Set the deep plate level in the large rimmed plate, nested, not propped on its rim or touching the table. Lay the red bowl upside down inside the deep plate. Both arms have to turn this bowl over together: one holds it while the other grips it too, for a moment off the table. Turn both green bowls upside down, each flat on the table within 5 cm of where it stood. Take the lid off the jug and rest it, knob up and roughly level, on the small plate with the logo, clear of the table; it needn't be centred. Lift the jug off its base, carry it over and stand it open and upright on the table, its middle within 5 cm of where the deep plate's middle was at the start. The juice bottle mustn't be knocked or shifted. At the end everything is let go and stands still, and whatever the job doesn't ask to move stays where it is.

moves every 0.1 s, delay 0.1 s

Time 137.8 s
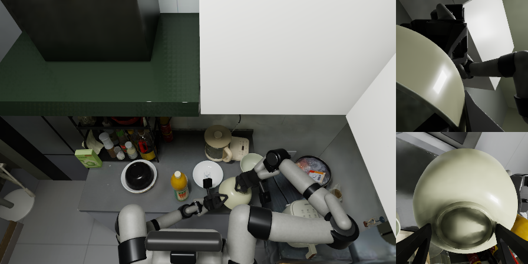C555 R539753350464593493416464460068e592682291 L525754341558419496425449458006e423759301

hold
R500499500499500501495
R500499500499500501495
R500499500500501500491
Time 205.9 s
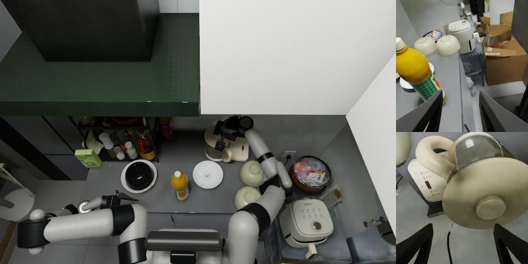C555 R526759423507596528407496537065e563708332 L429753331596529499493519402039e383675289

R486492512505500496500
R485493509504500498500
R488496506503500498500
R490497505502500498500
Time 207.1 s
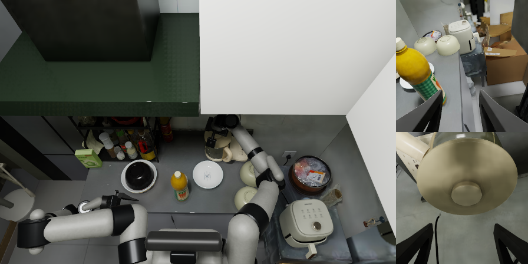C555 R519757429515592535407501537065e557705336 L429753331596529499493519402039e383675289

R498498501
R498498501
R498498501
hold
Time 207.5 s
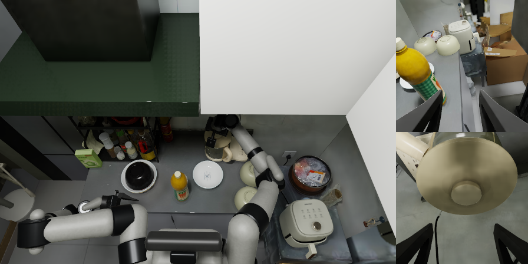C555 R518756429515592536407500537065e557704336 L429753331596529499493519402039e383675289

hold
hold
hold
R501513502
R501523504
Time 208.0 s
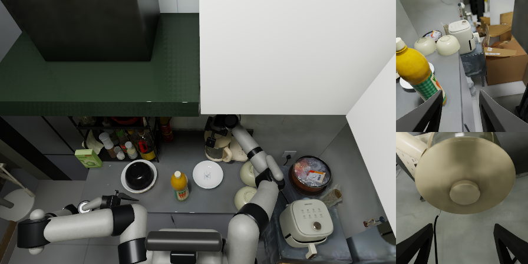C555 R518757430515592537407500537065e556705336 L429753331596529499493519402039e383675289

R500521501
R499520499
R499518501
R499517501
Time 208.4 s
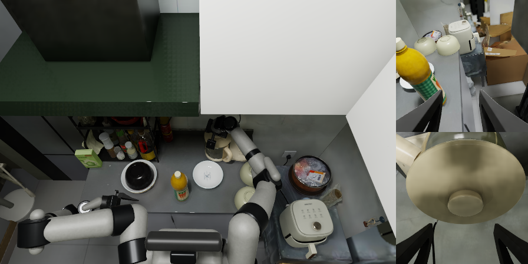C555 R519764431515592537407500537065e555708337 L429753331596529499493519402039e383675289

R499516499
R499512499
R499510500
R499509500
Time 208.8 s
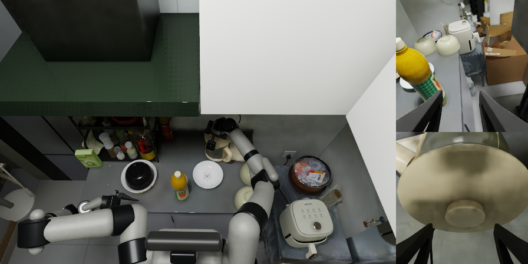C555 R519768432515592537407500537065e553709337 L429753331596529499493519402039e383675289

R499511499
R500511499
R500510499
R499507499
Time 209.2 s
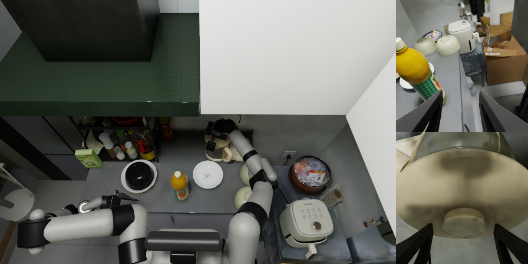C555 R519771432515592537407500537065e552710337 L429753331596529499493519402039e383675289

R499504499
R499502499499500500494
R499502498499500500494
R500501499499500500488
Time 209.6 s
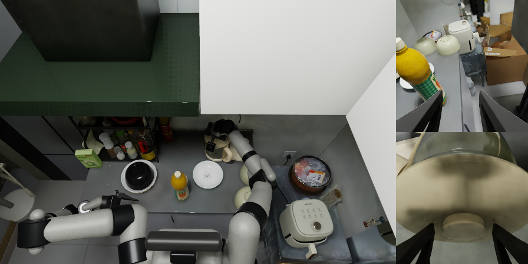C555 R519772432515592536407500537057e552711337 L429753331596529499493519402039e383675289

R500501499499499500488
R500501499499500500488
R500501499500500500488
R500500500500500500488
